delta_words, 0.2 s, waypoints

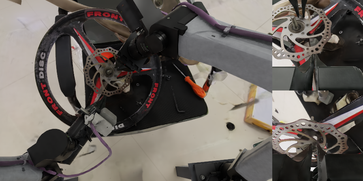R -33 419 284, -38 84 38, 78 52 -36, 8. L -80 461 187, 51 5 86, 73 51 -46, 2. Camera 1044, 4 90 42, 100 -5 0

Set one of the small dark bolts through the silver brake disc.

R right 1 down 2 away 2 tipaway 0 close 8 L right 0 tipaway 0 open 1
